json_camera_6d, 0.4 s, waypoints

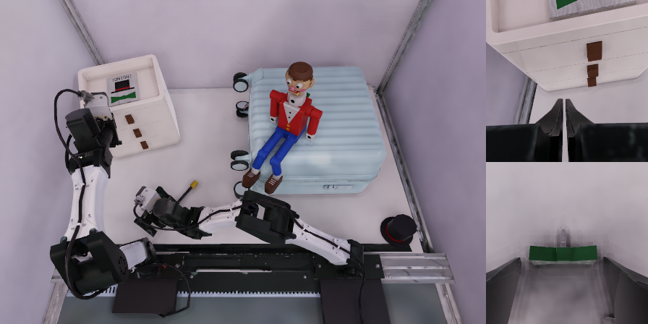R -318 173 1014, -83 -16 54, 44 -78 44, 85. L -409 -97 910, -21 -54 82, 98 -11 18, 0. Camera 971, -4 -52 -85
{"right": {"position": [-0.318, 0.173, 1.014], "rotation": [-0.353, -0.605, -0.713, 0.439, -0.781, 0.445], "gripper": 0.085}, "left": {"position": [-0.409, -0.097, 0.910], "rotation": [0.009, -0.836, -0.549, 0.978, -0.106, 0.178], "gripper": 0.000}}

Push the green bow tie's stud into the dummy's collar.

{"right": {"position": [-0.328, 0.170, 1.024], "rotation": [-0.343, -0.614, -0.711, 0.446, -0.773, 0.452], "gripper": 0.085}, "left": {"position": [-0.409, -0.097, 0.910], "rotation": [0.009, -0.836, -0.549, 0.978, -0.106, 0.178], "gripper": 0.000}}
